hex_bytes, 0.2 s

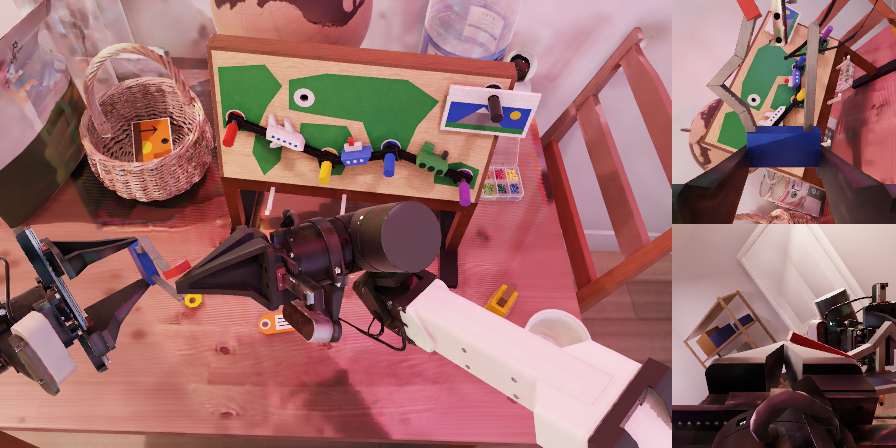R -109 438 206, -88 -25 -41, -48 59 65, 0. L -194 536 274, 75 12 65, 26 85 -46, 48. Camera 849, 3 85 52, 100 -3 0

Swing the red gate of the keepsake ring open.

8037FF7FC800800800FEE7FB7FC7FF800800800F04
